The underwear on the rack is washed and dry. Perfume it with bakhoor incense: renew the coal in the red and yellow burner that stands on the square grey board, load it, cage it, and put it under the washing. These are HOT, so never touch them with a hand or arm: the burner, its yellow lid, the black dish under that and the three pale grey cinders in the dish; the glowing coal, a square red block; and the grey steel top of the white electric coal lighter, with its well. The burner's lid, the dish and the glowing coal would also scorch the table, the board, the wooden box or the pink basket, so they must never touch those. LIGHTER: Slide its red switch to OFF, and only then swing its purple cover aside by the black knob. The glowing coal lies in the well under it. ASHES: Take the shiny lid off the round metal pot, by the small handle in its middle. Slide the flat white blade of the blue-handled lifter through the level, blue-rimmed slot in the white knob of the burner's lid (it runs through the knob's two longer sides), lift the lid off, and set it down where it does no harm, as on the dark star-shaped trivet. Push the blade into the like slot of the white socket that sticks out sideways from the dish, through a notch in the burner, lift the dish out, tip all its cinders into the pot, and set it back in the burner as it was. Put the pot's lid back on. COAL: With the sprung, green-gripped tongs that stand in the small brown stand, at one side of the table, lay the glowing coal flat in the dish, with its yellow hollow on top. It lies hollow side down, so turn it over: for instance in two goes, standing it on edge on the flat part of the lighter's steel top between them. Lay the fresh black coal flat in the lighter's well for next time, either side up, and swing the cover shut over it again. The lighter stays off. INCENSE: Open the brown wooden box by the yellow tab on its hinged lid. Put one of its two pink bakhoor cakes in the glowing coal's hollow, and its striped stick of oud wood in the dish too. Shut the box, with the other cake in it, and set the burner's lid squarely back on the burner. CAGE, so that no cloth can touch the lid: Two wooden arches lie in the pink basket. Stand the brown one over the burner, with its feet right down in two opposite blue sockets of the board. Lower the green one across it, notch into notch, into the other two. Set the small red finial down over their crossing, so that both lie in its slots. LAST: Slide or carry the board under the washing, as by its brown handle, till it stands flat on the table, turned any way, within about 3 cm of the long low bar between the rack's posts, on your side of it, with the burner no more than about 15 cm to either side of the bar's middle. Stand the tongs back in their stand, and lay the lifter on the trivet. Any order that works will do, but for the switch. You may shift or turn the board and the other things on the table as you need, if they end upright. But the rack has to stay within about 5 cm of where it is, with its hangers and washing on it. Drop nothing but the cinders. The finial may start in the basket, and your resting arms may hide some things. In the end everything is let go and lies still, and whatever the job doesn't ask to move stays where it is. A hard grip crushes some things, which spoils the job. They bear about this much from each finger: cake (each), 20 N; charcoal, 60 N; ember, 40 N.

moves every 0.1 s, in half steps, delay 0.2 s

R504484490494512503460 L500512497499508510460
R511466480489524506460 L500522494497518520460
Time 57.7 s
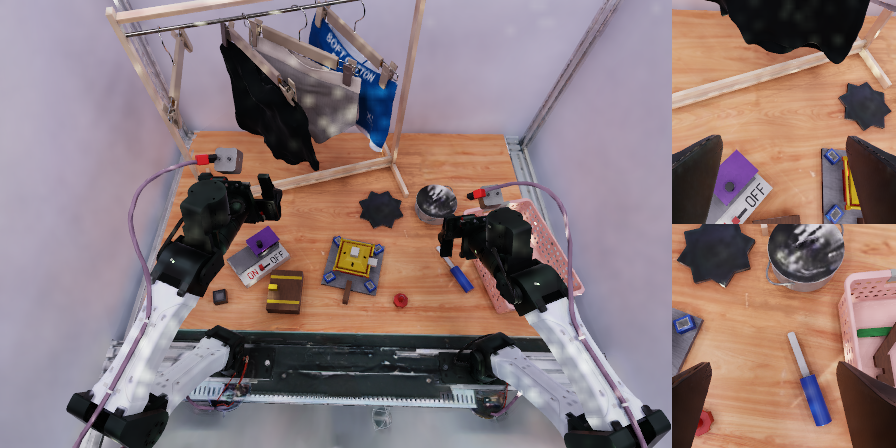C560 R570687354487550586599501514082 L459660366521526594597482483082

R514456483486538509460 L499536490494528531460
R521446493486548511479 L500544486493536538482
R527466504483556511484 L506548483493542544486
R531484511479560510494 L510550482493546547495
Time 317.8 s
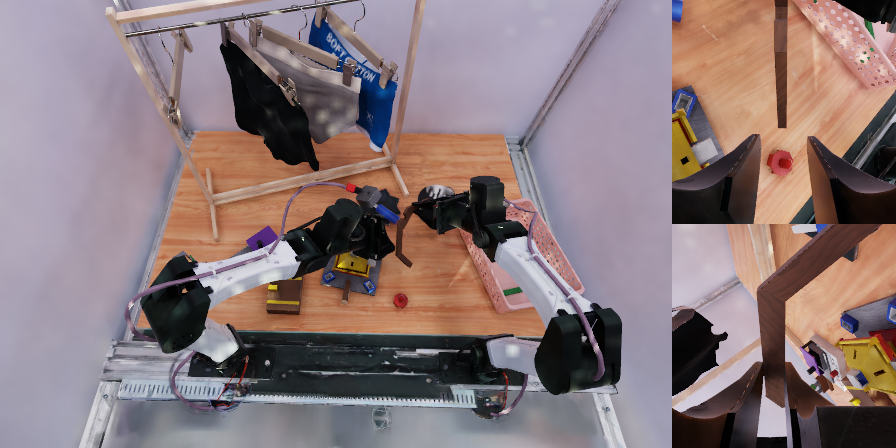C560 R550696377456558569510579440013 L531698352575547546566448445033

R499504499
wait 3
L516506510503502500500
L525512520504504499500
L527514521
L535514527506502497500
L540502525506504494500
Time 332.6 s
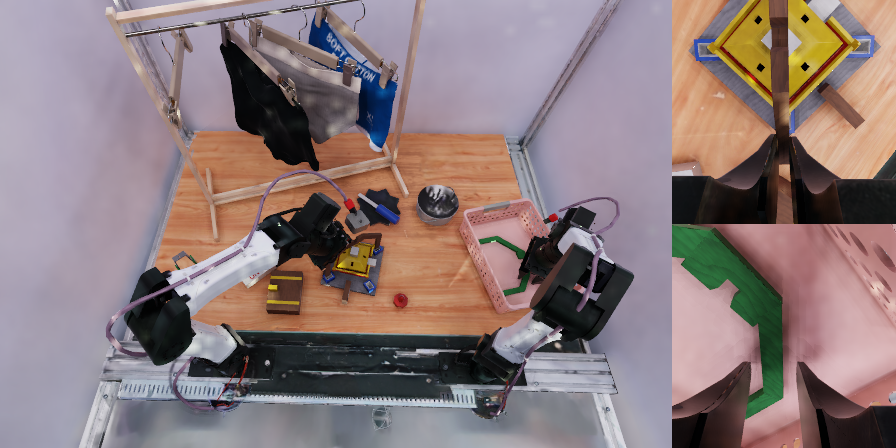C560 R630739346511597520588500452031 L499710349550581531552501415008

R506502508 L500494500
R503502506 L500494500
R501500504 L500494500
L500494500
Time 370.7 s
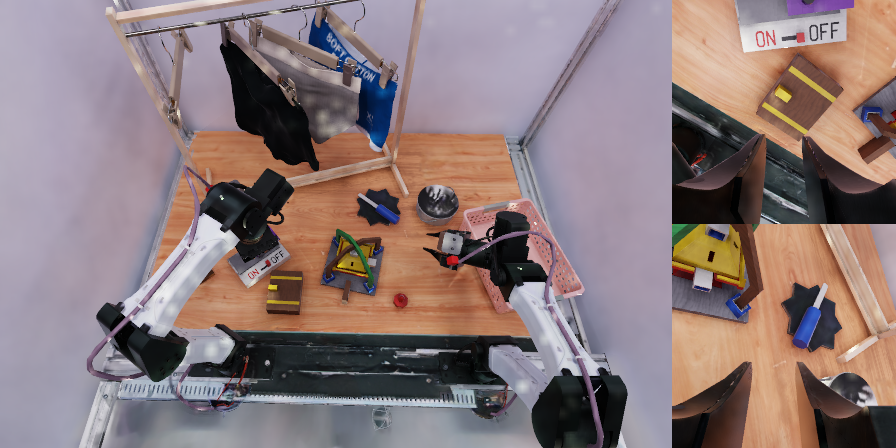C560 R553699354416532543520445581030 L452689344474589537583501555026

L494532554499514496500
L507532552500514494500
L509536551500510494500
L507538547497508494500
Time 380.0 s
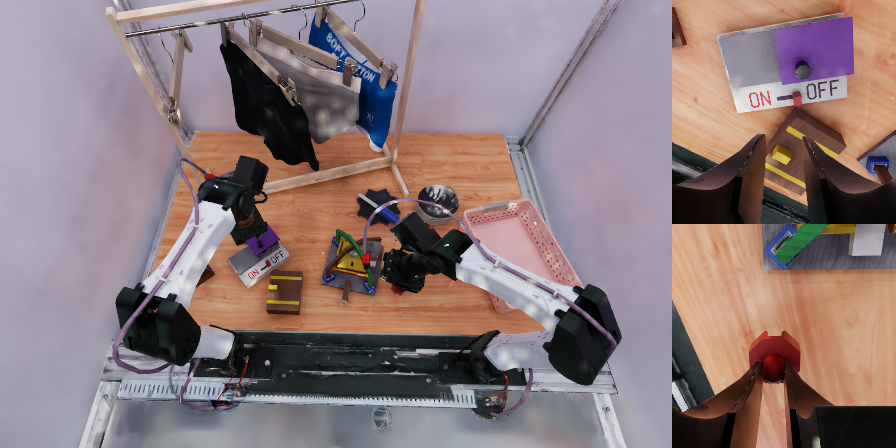C560 R535713336458590513526498596013 L446701359477590536586500552026

R472370528489546489490
R466386534491552492490
R465398538493558493490
R462434541494560494490
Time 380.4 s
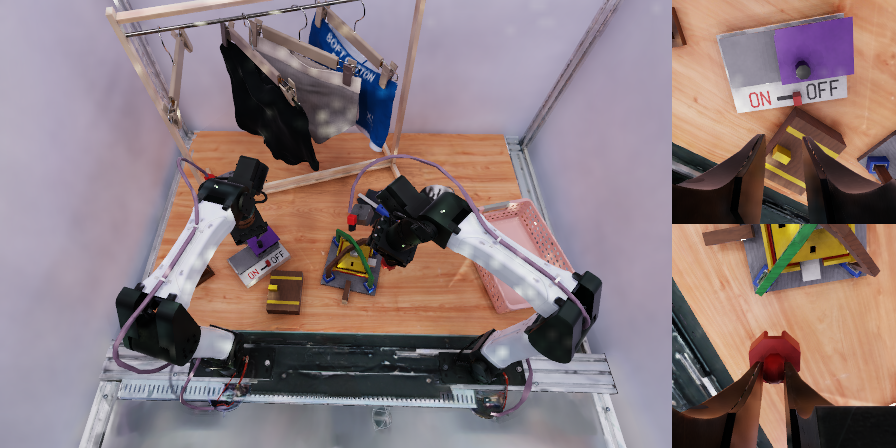C560 R525690344463591519546500589013 L446701359477590536586500552026

R459460544496562496490
R462500544499560499490
R462520544501556501490
R468522541504548504490
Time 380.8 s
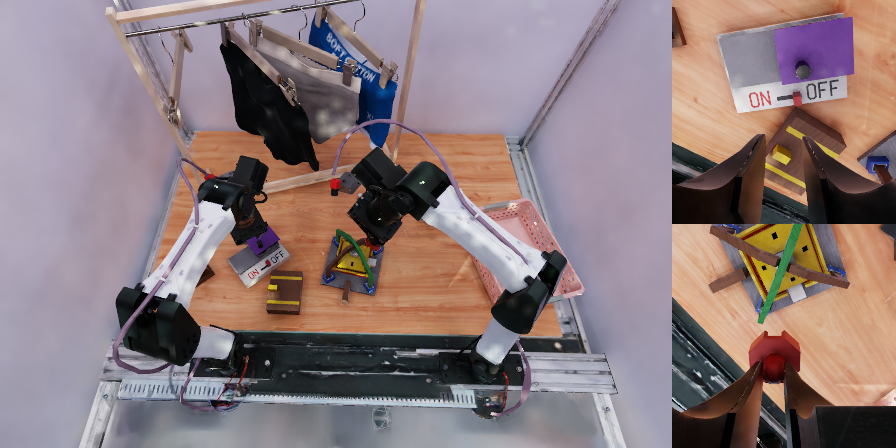C560 R518686350471592525565500576013 L446701359477590536586500552026

R468522541510538507490
R470520535511530508490
R475522531511522508490
R479520527510518507490
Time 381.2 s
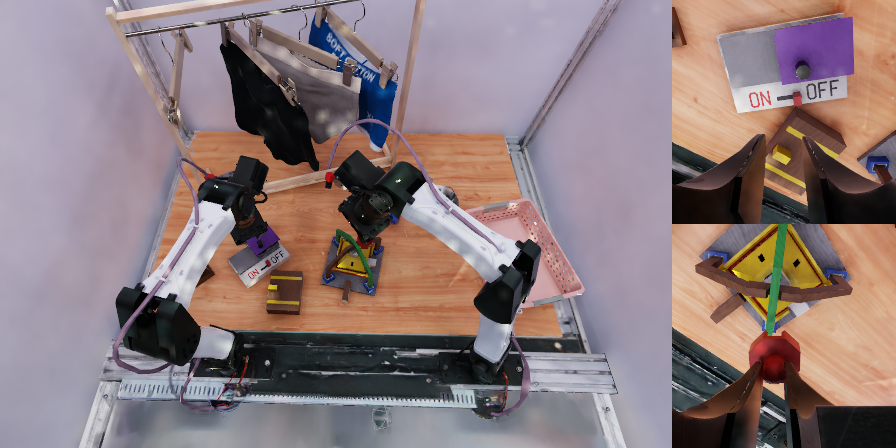C560 R514693354478593529579500561013 L446701359477590536586500552026

R480516525510514507490
R482512524510512507490
R483510523508510506490
R484508521508508506490
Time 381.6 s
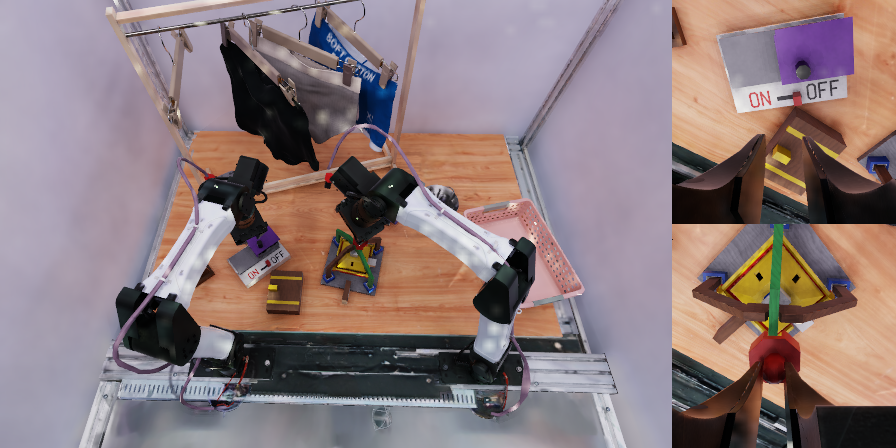C560 R512697356478593531582500557013 L446701359477590536586500552026

R486506520507508504490
R487508518507508504490
R489504517507506504490
R492500514507506501490
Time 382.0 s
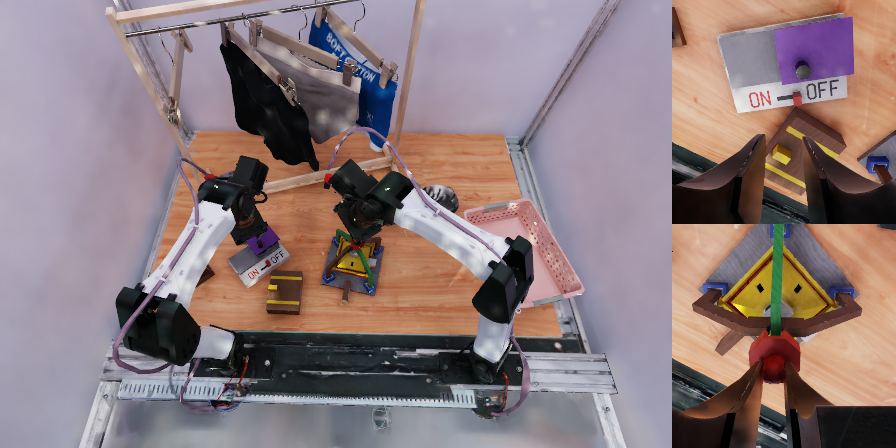C560 R511700357478592532584501555013 L446701359477590536586500552026

R493494513507504501490
R493492513507504501490
R493490513507502504490
R493488513507502504490
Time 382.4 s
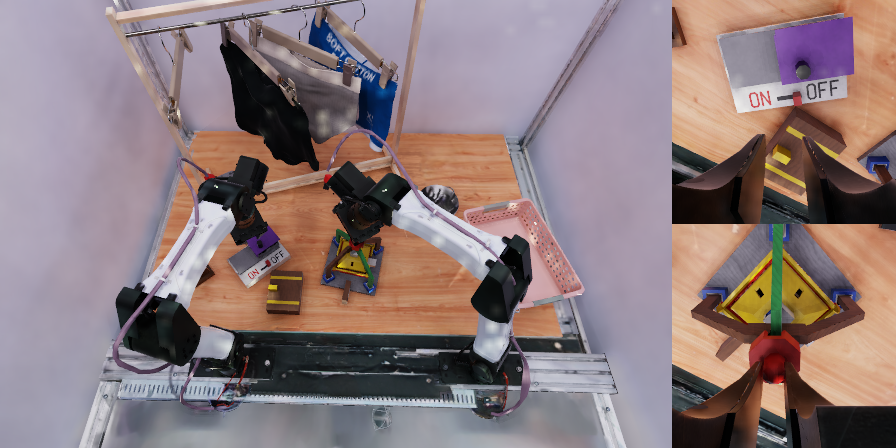C560 R511701357479592533584500554013 L446701359477590536586500552026

R494488511506502503490
R497490508
R497490506
R496490504
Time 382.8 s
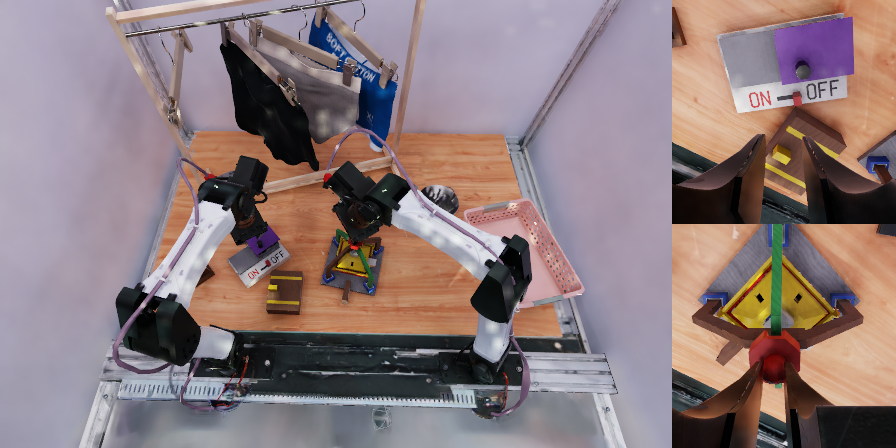C560 R510701358479591534585500553013 L446701359477590536586500552026

R496492504
R497492503
hold
hold
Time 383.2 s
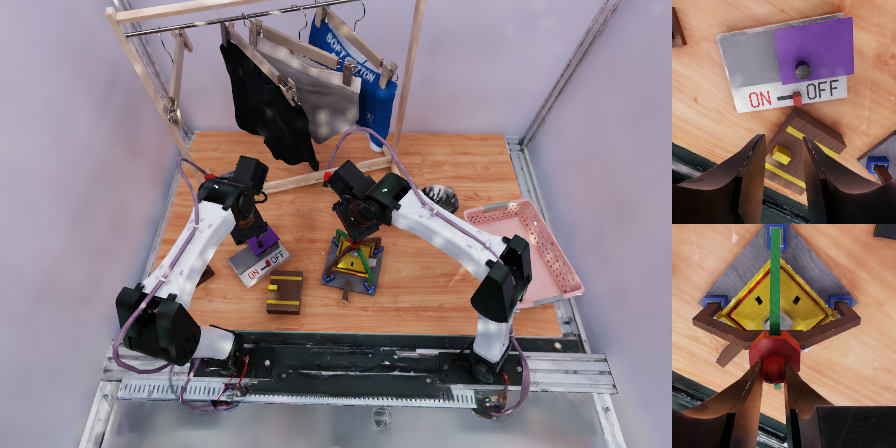C560 R510700359478591535585500553013 L446701359477590536586500552026

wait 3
R501506499
R501508496
R501508496
R503508497
R501512499500500500490
R501516499
R501520496
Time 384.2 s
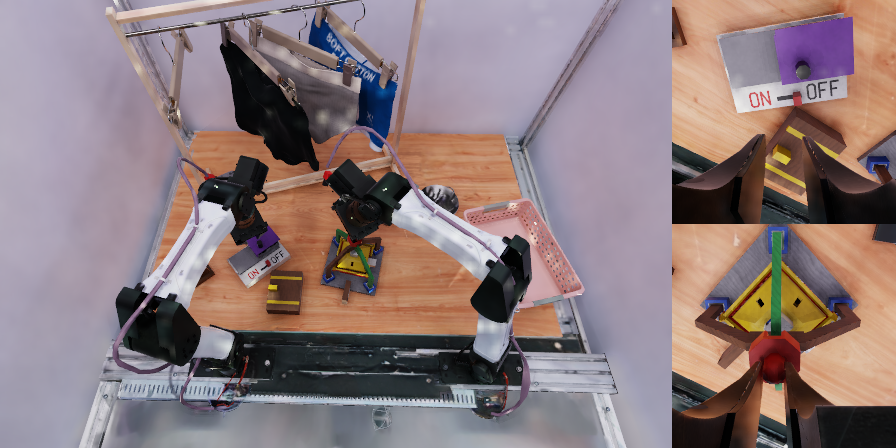C560 R510699359477591536585500553013 L446701359477590536586500552026

R503522494
R504520496
R504520496
R506520494
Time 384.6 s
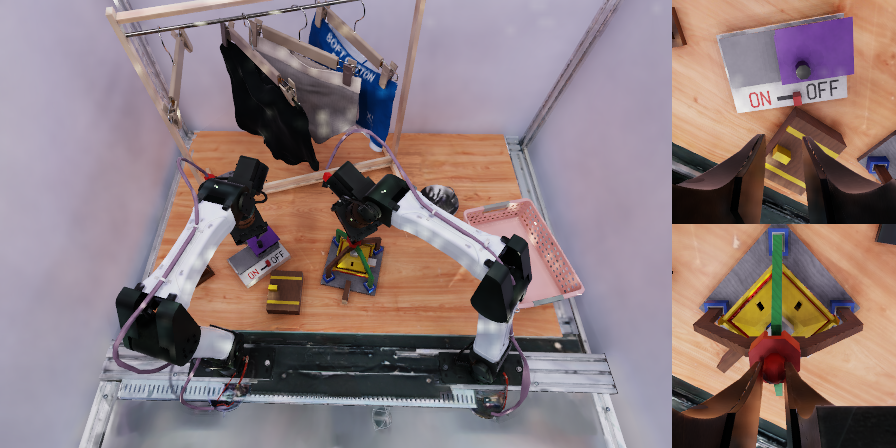C560 R509702359478591536585500553013 L446701359477590536586500552026

R506520494
R506520492
R507520493
R507520493
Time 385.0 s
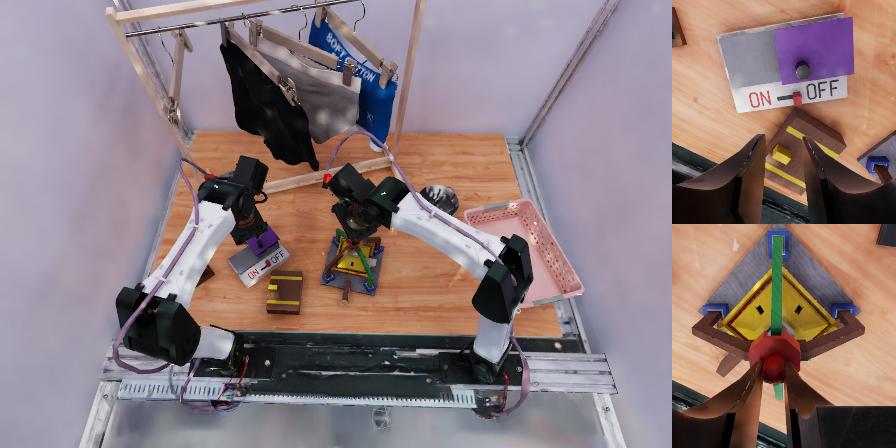C560 R509702359477590537585500553013 L446701359477590536586500552026

R506520492
R507520493
R507520493
R506520492
R506520492496500496490
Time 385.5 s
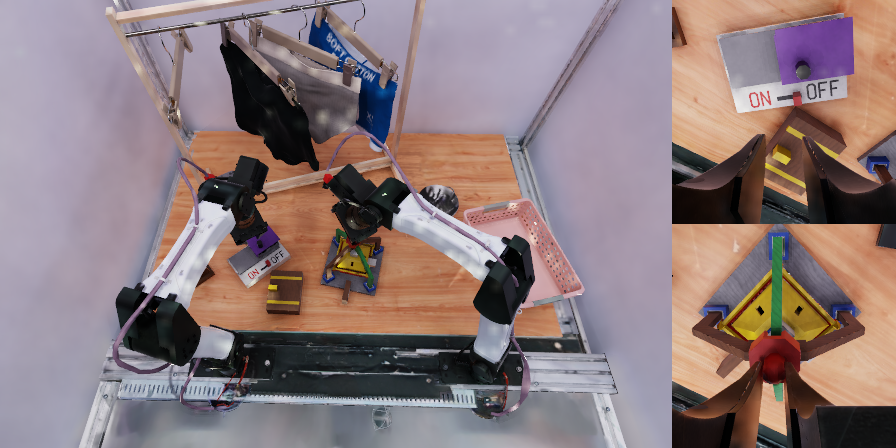C560 R509702359476589538585501553013 L446701359477590536586500552026

R507520493494500494490
R507520493494500494490
R507520493494500494490
R507520493494500494490
R507520493494500494490
R508510491494500494490
R510500490494500494490
R508490491494500494490
R507480493494500494490
R507480493494500494490
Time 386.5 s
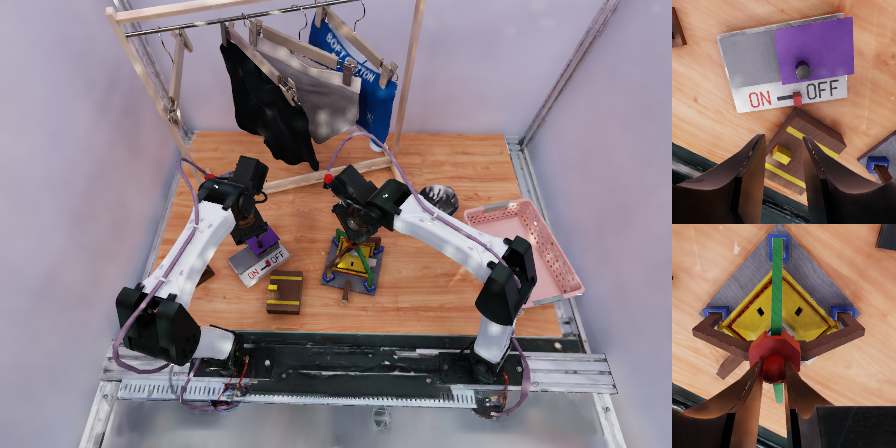C560 R509702359476589538585500553013 L446701359477590536586500552026

R504480496
R504480496
R501480499
R500478500
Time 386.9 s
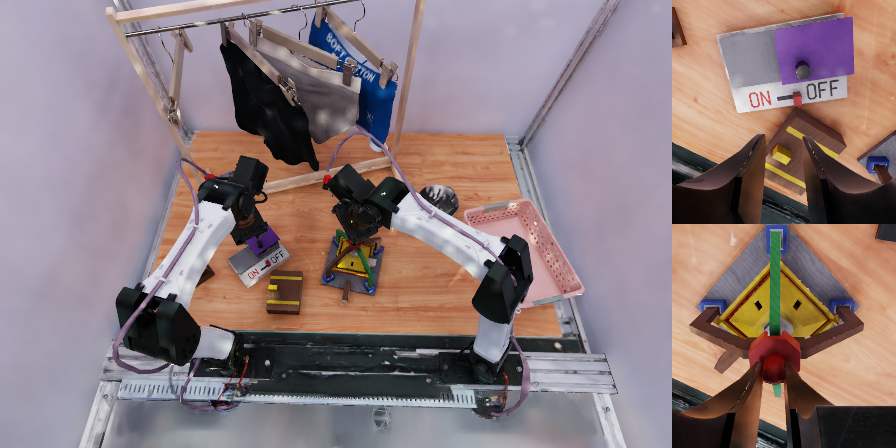C560 R510703358479591536585499553013 L446701359477590536586500552026

R497478500
R497480500
R497488500
R500496500
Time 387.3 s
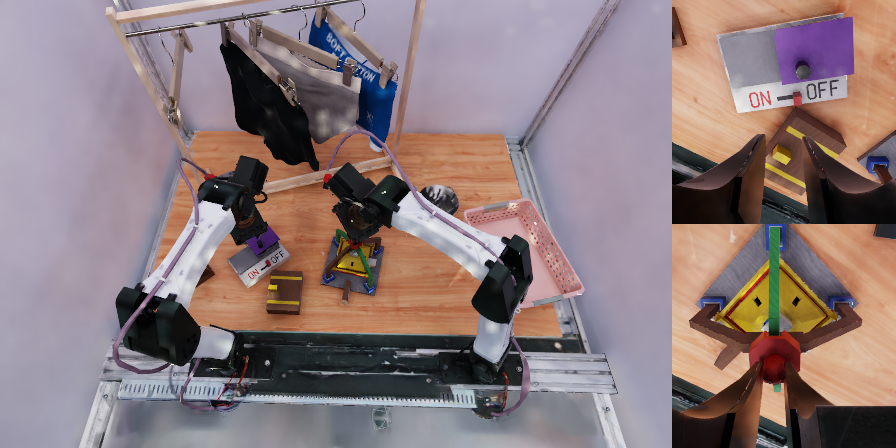C560 R510700359478591536585500553013 L446701359477590536586500552026

hold
hold
hold
hold
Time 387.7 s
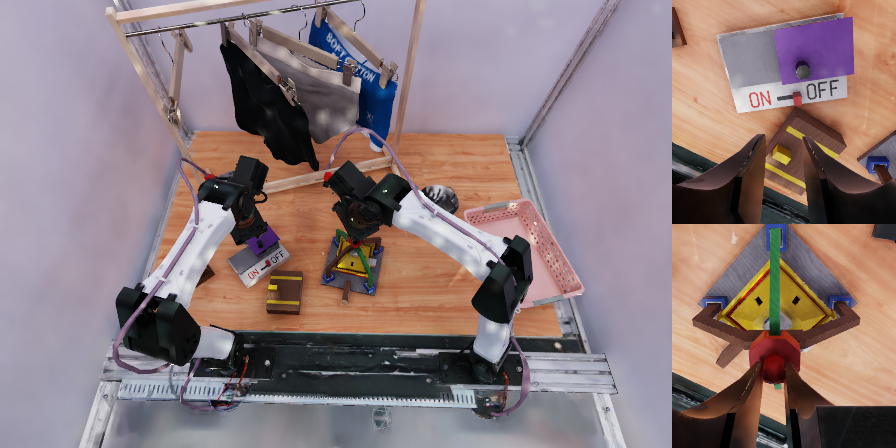C560 R510700359478591536585500552013 L446701359477590536586500552026

R500502500
R499506499
R499506499
R500506500
R497510500
R497512500501500501490
R497516500
R499520501
R500524500
R501522499
R501522499
R501522499
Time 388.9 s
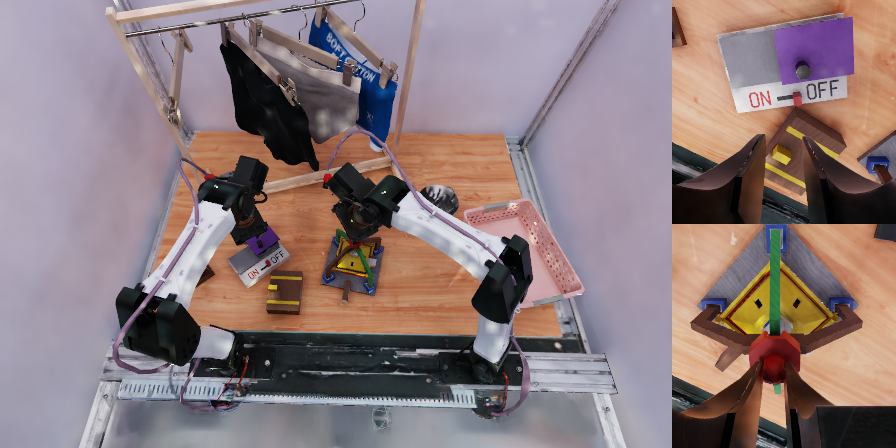C560 R510702359479591536585499552013 L446701359477590536586500552026

R501516499
R500508500
hold
hold
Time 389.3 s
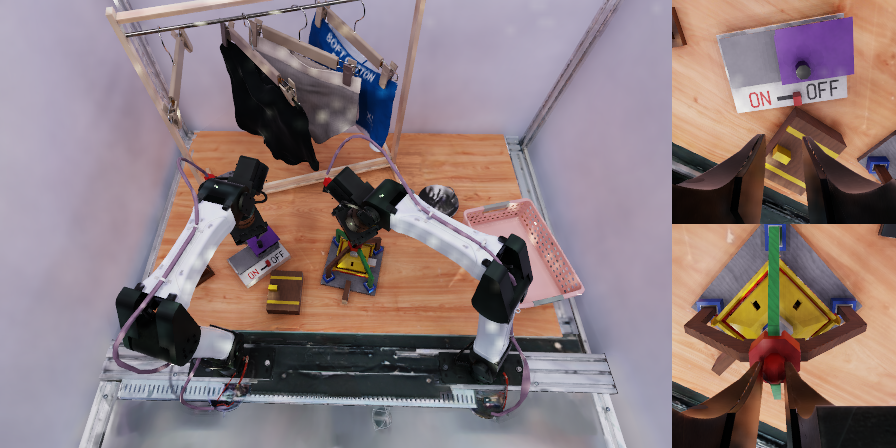C560 R510705359479591536585499552013 L446701359477590536586500552026

hold
hold
hold
hold
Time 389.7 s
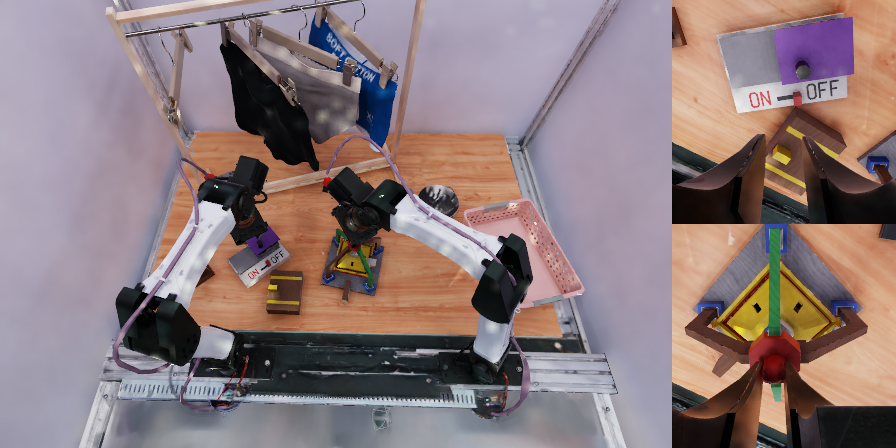C560 R510705359478591536585499552013 L446701359477590536586500552026

hold
hold
hold
hold
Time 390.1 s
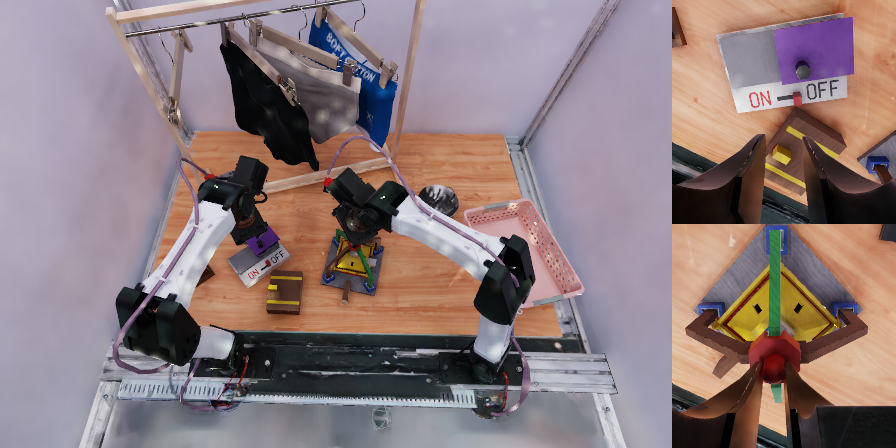C560 R510705359478590537585500552013 L446701359477590536586500552026

hold
R501500499499500499516
R501500499500500500516
R503502497499500499514
R501500499
hold
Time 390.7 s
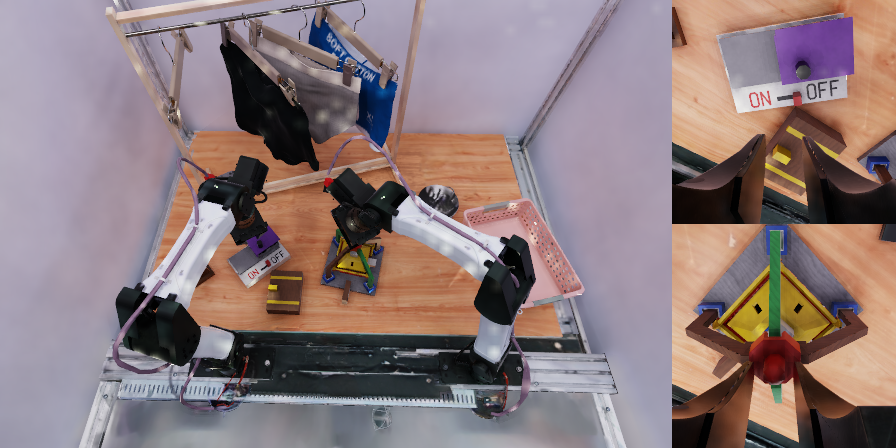C560 R510705359478590537585500552028 L446701359477590536586500552026

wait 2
R508476486
R516452476
R528438455497508497518
R535426442501516499518
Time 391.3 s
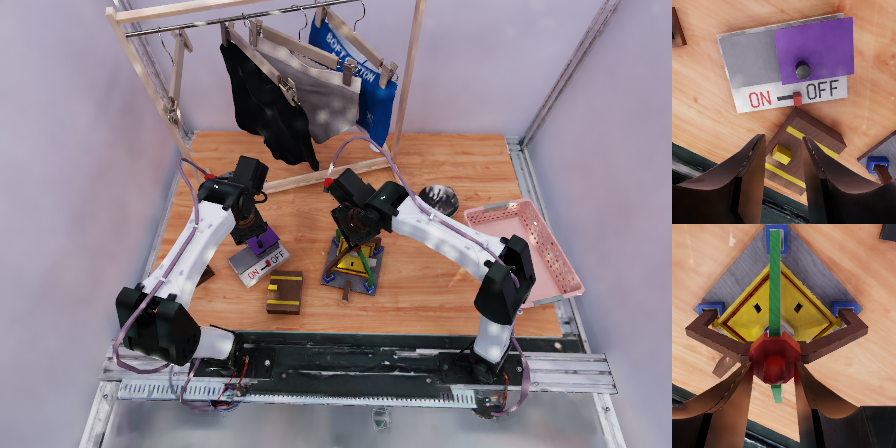C560 R511704357480592535585499552030 L446701359477590536586500552026

R534430446503518500513
R537446441506528497500
R539468435506538492500
R534482446506536492500
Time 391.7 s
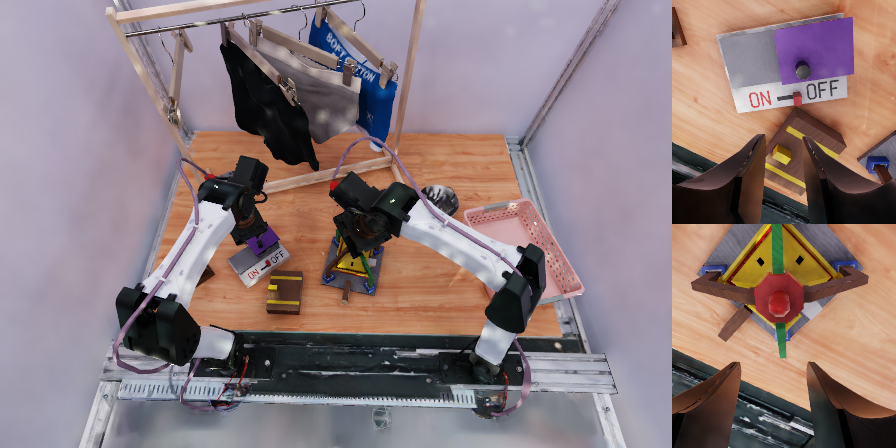C560 R515697348482592535588499548045 L446701359477590536586500552026

R534500441508542489500
R535514442510550487500
R530528439517556486500
R521536439523556489500
